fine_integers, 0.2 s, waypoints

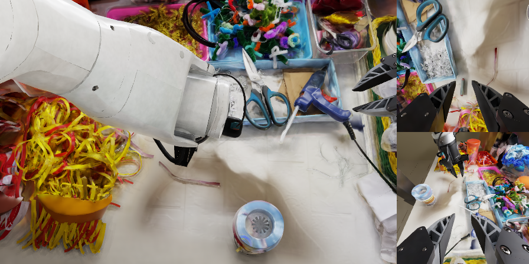R 404 -273 212, 0 67 -74, 100 0 0, 32. L 387 9 95, 24 0 -97, -96 17 -24, 33. Camera 93 -20 812, 37 2 -93, 5 -100 0
40414,-27316,21240,-17970,-17902,-6838,3230,38719,873,9464,-18982,22508,-2281,3293

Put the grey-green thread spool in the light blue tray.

40401,-27288,21236,-17968,-17903,-6831,3232,41232,4982,8525,-17837,22565,-1571,3242
